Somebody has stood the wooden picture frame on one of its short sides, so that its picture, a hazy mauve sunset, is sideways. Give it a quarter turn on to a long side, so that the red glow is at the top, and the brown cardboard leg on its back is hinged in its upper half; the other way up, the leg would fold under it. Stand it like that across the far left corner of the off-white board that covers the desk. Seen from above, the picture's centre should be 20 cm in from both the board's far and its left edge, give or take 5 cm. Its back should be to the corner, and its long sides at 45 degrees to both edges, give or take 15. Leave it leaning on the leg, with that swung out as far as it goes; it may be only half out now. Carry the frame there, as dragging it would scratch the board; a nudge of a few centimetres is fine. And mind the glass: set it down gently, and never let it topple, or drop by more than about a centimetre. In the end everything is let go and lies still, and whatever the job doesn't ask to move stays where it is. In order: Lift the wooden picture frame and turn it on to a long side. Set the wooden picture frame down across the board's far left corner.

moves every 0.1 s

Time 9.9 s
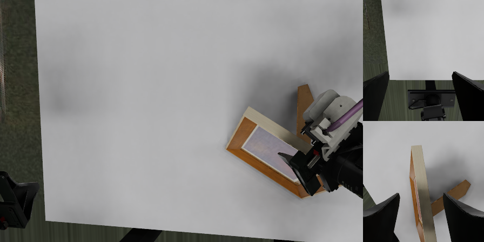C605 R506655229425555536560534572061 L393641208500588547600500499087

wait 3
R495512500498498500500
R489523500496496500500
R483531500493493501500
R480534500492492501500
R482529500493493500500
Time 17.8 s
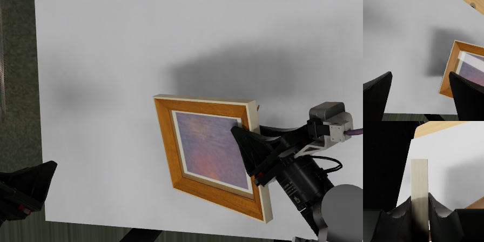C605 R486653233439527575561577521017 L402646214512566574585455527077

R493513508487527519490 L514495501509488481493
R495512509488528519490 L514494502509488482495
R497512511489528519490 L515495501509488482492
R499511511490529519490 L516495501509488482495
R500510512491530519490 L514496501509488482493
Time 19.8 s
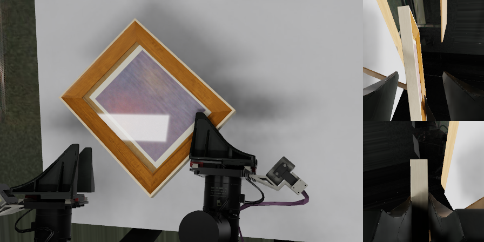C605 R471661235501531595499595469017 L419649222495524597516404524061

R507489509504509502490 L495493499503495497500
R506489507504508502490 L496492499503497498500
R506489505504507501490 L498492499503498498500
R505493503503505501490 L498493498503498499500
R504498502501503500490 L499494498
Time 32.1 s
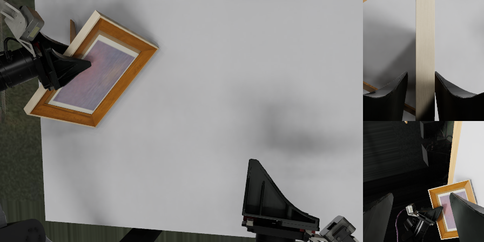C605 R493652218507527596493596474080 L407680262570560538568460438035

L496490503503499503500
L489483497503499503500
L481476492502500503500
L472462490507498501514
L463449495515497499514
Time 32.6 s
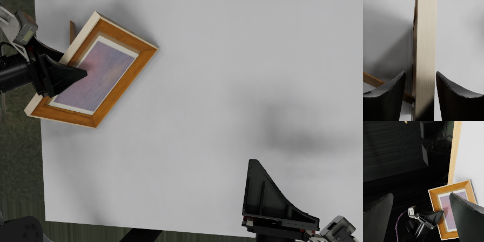C605 R493652218507527596493596474080 L403680257572560535567453443045

L462433496522495496524
L467419496527494493516
L481424497525496496509
L495434495520499500500
L502450495514500502500
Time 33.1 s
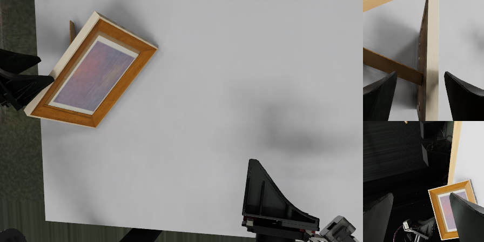C605 R493652218507527596493596474080 L392669256573547549568454442065

L503461497511501504500
L502463497511500504500
L501462498511500505500
L501464497510500505500
L501470497508500504500
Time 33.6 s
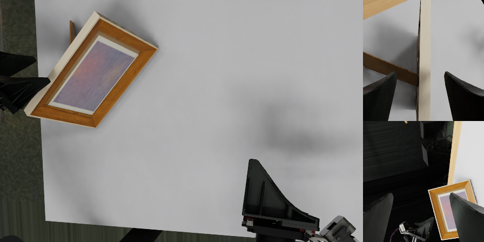C605 R493652218507527596493596474080 L392663256573545551568458440065

L500480499506500503500
L500490501504500502500
L500497501
L499499502
hold
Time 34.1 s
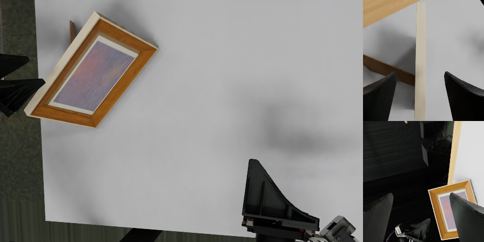C605 R493652218507527596493596474080 L392660256572545553569462438065

hold
hold
hold
hold
hold
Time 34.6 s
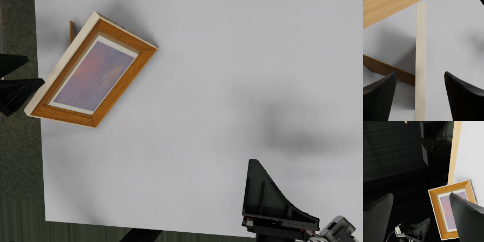C605 R493652218507527596493596474080 L392659256572545553569462438065

hold
hold
hold
hold
hold
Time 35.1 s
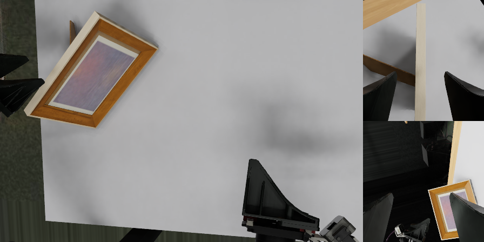C605 R493652218507527596493596474080 L392659256572545553569462438065

done
